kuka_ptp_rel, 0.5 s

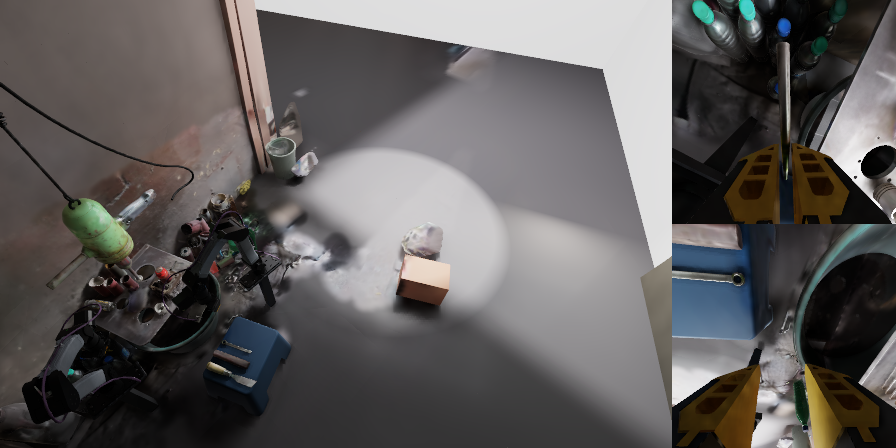R joints 93 95 59 -53 3 -26, -5 -78 59, 5 3 -100, 88 47 6, 41. L joints -25 56 30 -55 -10 -65, 154 319 62, 22 9 -97, 64 -76 7, 8. Camera -842 3 1418, 43 -46 -78, -74 -68 0

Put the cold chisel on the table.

R: PTP_REL {A1 -8.83, A2 -2.45, A3 1.65, A4 -4.76, A5 -0.08, A6 12.31}
R: GRIP(43.9)
L: PTP_REL {A1 -8.38, A2 3.74, A3 2.32, A4 0.13, A5 -1.00, A6 -7.34}
L: GRIP(0.0)
